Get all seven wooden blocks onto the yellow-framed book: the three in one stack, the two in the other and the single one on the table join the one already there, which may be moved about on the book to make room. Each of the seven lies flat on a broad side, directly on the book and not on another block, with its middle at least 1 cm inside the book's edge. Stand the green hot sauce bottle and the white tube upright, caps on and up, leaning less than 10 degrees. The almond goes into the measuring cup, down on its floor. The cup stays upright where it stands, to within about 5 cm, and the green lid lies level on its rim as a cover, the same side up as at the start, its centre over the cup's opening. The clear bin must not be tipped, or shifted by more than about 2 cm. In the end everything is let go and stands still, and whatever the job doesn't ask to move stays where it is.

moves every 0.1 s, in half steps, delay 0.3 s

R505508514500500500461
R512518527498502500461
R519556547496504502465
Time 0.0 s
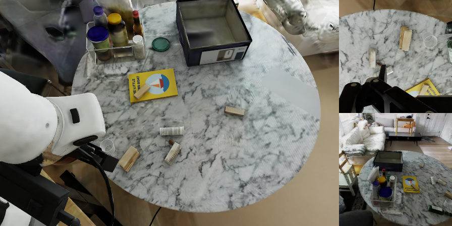C563 R457618287506599515410499543089e347537220

R524594562492506505474
R527632566489508509484
R527656564485510511494
R526668554483512511500
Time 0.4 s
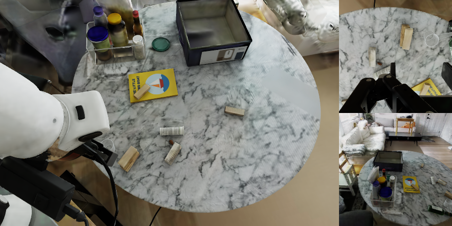C563 R458622290507599514410500543061e351534222

R525674546483514511500
R522660535485512509500
R522646525486510507500
R521610515490508505500
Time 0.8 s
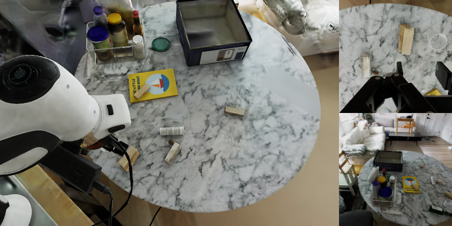C563 R460643299503600508411499546050e366527235

R521580511494508502500
R521542509
R517518507
R515502507
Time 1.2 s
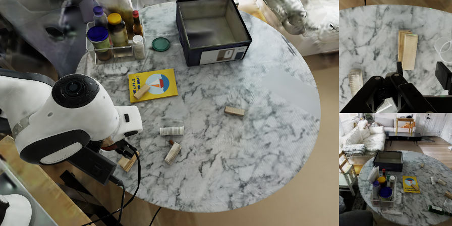C563 R461662302500600502413499549050e382524252

R510494505
R508494505
R506494506
R504496506
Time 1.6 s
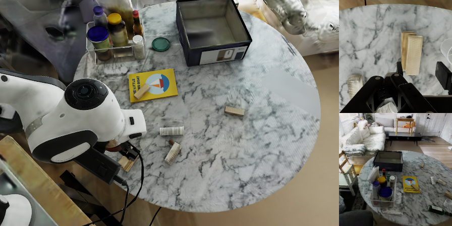C563 R462668302499600499414500551050e388524259

R502498504
hold
hold
hold
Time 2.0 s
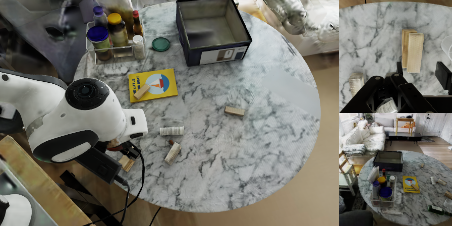C563 R463668303499600500414499552050e388524259

R502528502
R502556506500504500500
R500580504
R500596500496504500500
R500590496
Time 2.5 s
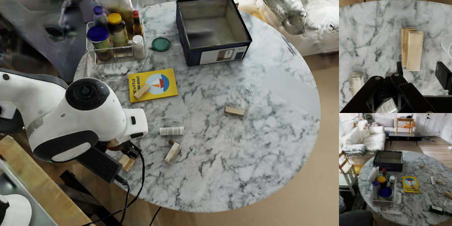C563 R464668303500600502415499552050e389525260

R500580496
R502552498
R504530502
R504512502
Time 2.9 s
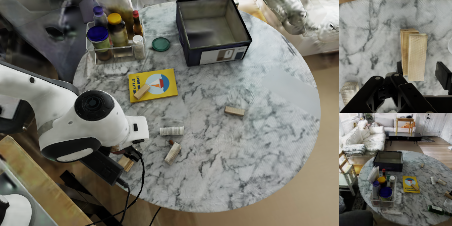C563 R463680304500600502417499555050e395527270

R504504502
R500502502502498502460
R500502500502498502460
R498504500500498502460
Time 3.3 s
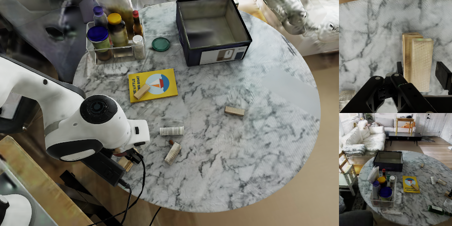C563 R464684304500600500417500555050e398529275

R500504498500498500463
R500504498500500500473
R500504498498500500476
R500482498498502500476
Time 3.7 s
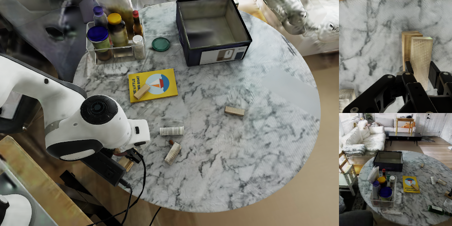C563 R464684304500600501416499555027e398529275

R502460500498506500476
R512446533500512500490
R519436569500518502490
R528438616502526502490
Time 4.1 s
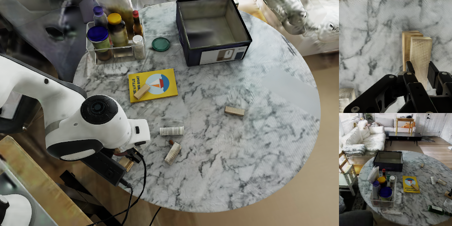C563 R464684304500600501416500554024e398529275

R538448648500534502490
R546466667498542504490
R554484675496546504490
R561502676494550504490
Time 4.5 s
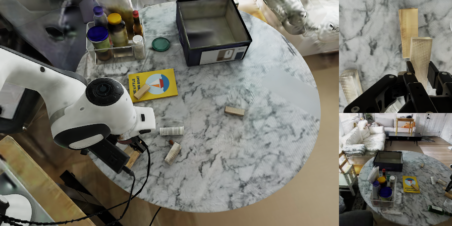C563 R469677314501600502420499560024e397529275

R567512676494554504490
R569520676494554504490
R571522677494556502490
R571524677494554502490
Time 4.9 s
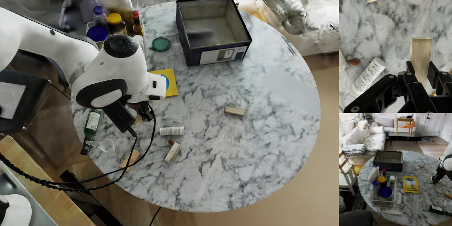C563 R476671340501600504434498575024e399533285

R571526679494552502490
R571532679494548502490
R571538679494544502490
R566548662494536500490
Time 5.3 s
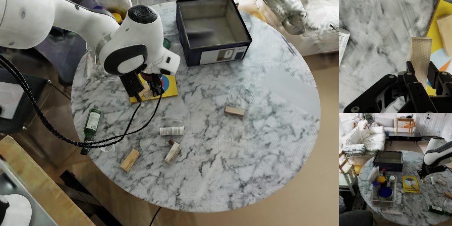C563 R484673362500600504453497588024e405542299

R558556646494530500490
R543560603494522500490
R531558566494516500490
R520540535496510500490
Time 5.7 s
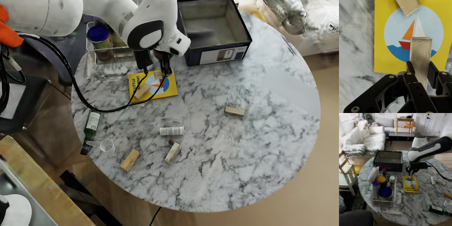C563 R493677389500600503473497596024e412562314

R511518519496508500490
R505498512498508502490
R499488508498508502490
R494488506496506502490
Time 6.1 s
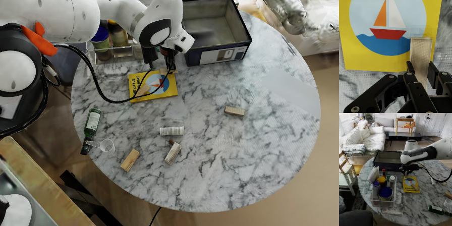C563 R498686398501600502478498598024e416577320

R492490505496506502490
R494494502496504500490
hold
hold
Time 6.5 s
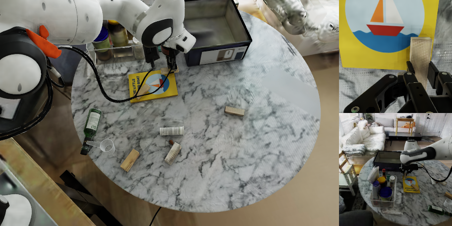C563 R499686399500600502479498598024e417579320

R500504496
hold
hold
hold
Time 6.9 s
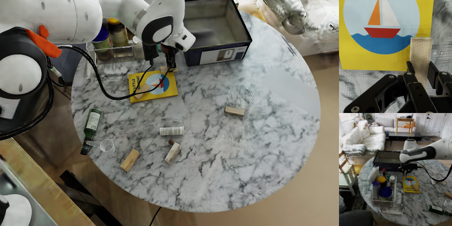C563 R498685400499600502481498598024e417579320

hold
hold
hold
hold
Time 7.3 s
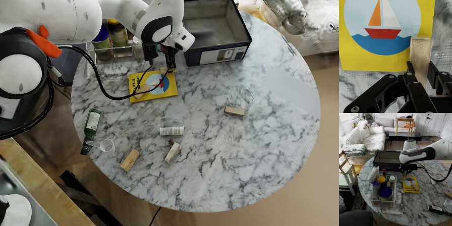C563 R498686400500600501481499598024e417579320

hold
hold
hold
R504508502
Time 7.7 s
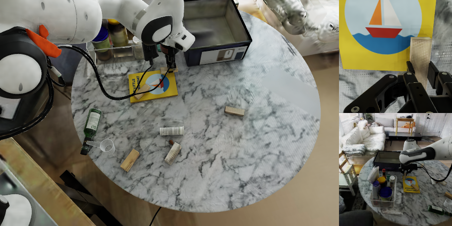C563 R498686400500600500481500598024e417579321

R510518503
R510526503
R510534503
R508528505
R509520507
R511510507
R511506507
R511506507504502500514
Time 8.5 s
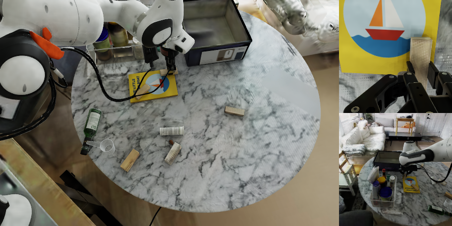C563 R498689399500600499480501598024e417581321

R508506505504502500510
R504506506504500502510
R500504506
R496502506
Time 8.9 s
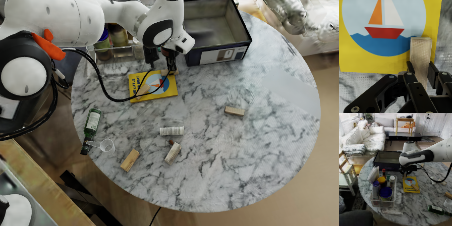C563 R499690399501600499481501598028e418582321

R496500506
R496500504
hold
hold
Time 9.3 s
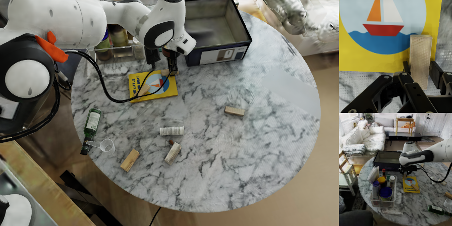C563 R500690400500600500481500598034e418583321

hold
hold
R500472498
R500446498
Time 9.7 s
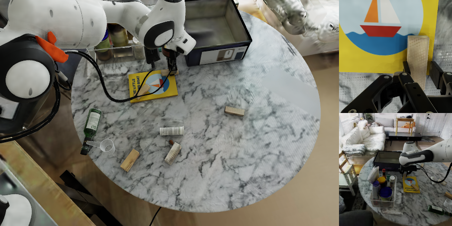C563 R499690400500600501481499598034e418583321

R492422476500496500500
R481406451498492500500
R458406395496482502516
R437412346494474502516
R420430309494464502512
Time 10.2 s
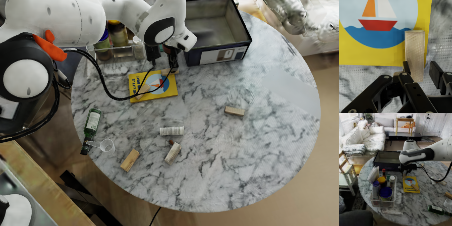C563 R501686402501600503480497598034e418580320

R403442288494458502500
R388458275492452503500
R377472268492448503500
R378480270494444502500
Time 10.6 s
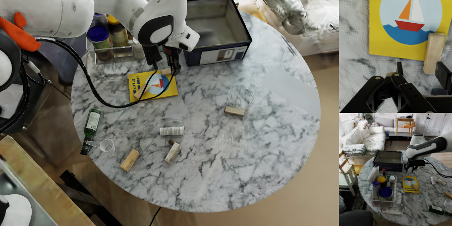C563 R500674388501600504468497595050e414563313

R382478278498442502500
R388478283500442502500
R393476287502444502500
R393480293502448500500
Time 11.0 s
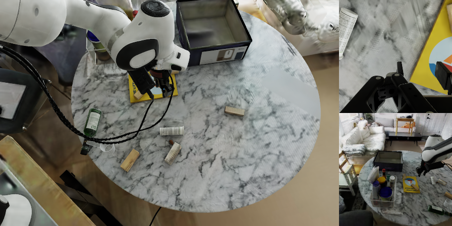C563 R490672359500600500446500584049e407544299

R396484299502450500500
R399492319504458500500
R406496338504464500500
R421498377504474500500
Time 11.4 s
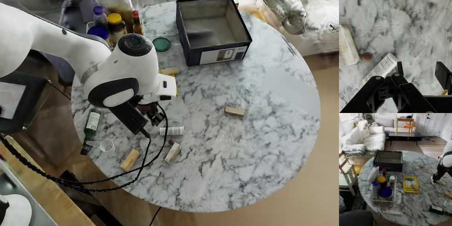C563 R479671329499600499426500567049e401532282

R436500410504480500500
R452496451504486500500
R466494474504490500500
R475492488504494498500
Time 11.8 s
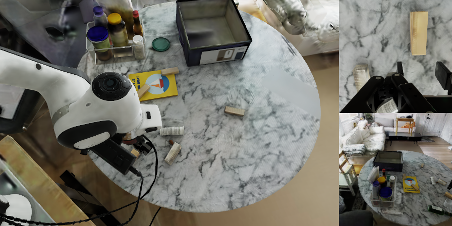C563 R470672306499600499416500554049e395527269

R481492491
R481492491
R481492491
R483492491
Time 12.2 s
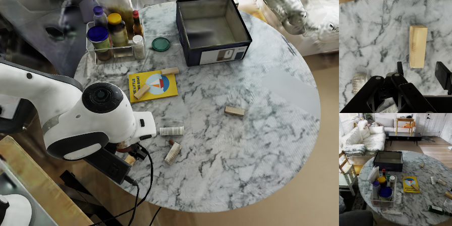C563 R468672303499600500414499552049e393526265

R488494495
R492496499
hold
hold
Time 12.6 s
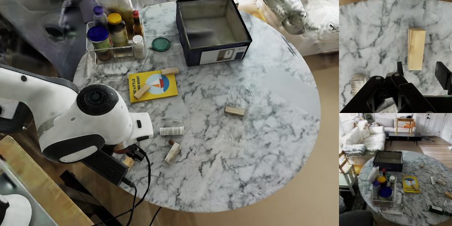C563 R466672302499600500414499551049e392525264

R502502502
R504504502
R504504502
R504532504498502500500
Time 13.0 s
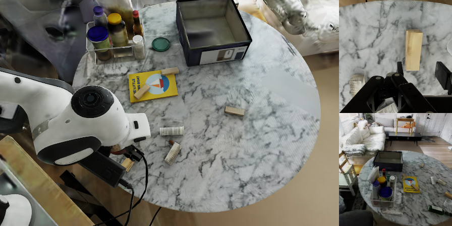C563 R465671302500600501414499550049e391525262

R506560504498504500500
R504586504498506502500
R504600502498506502500
R506594502496504502500
R508582501
R512556503
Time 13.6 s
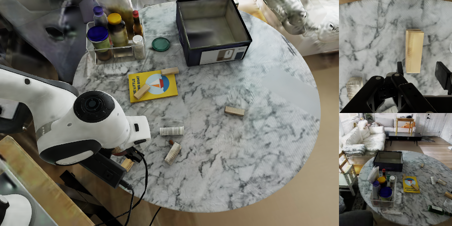C563 R465677302500600503414499552049e394526267

R514534505
R514518505
R512510505
R508508505500502502460
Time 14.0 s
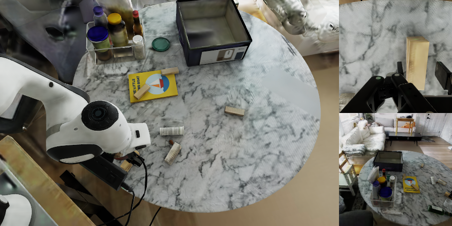C563 R464687302500600501415499552049e400530277

R506510504500502502460
R504510504500502502460
R502508502500502502464
R502506500500502502473
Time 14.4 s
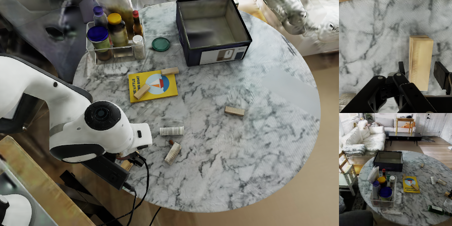C563 R465688302500600501415500552041e401531278

R500506498500500502475
R498486500498502502475
R498464500498506500475
R508450526498510502490
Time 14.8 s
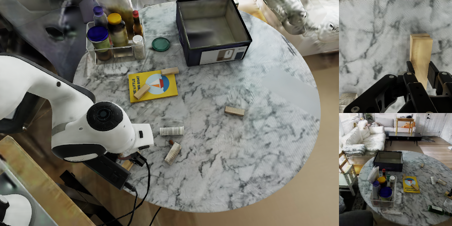C563 R466688303500600501415499553024e402531279

R514438553500516502490
R525436598502526502490
R537440630500534502490
R544454647498542502490
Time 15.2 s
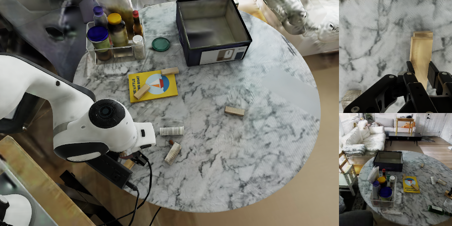C563 R467687303500600500416500554024e402531278

R553468655496546502490
R559486654494552502490
R565500654494554502490
R567508656494556502490
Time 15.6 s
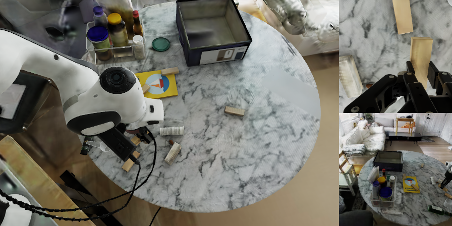C563 R474677322500600503426498567024e400532281

R569512658494556502490
R570516662494554502490
R572518663494554500490
R572524661494548500490
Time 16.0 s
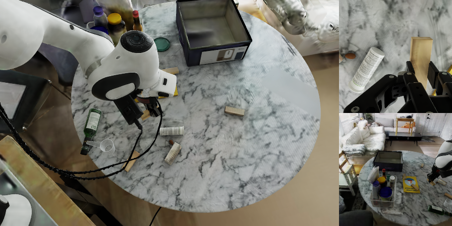C563 R482675346500600504444497583024e403538292

R571528659494544500490
R564536640494536500490
R557542622494530500490
R542546583494522500490
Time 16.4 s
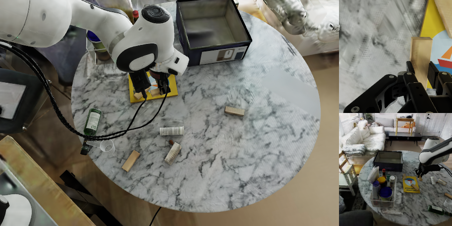C563 R490676366500600504463497593024e408549304

R530544550494514500490
R520528525494510500490
R513510511496508500490
R506494506496508500490
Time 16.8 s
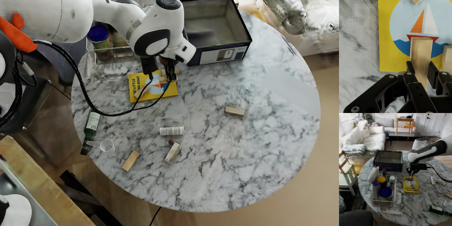C563 R498683385500600503477497597024e414565315

R500486504496508500490
R496486502496508500490
R496488500496506500490
R496490498
